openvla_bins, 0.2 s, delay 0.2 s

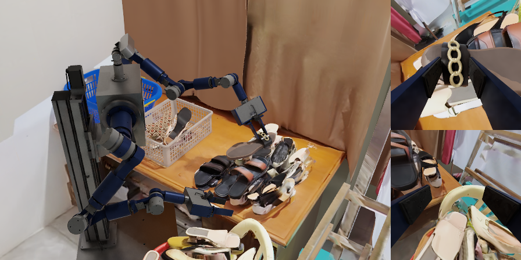R 127 319 1569, 93 23 30, 22 30 -93, 86. L 320 20 1855, 46 88 9, -84 47 -27, 42. Camera 1312, 0 -83 -56

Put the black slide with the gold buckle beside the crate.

128 128 128 128 128 128 255 129 125 126 128 128 128 0
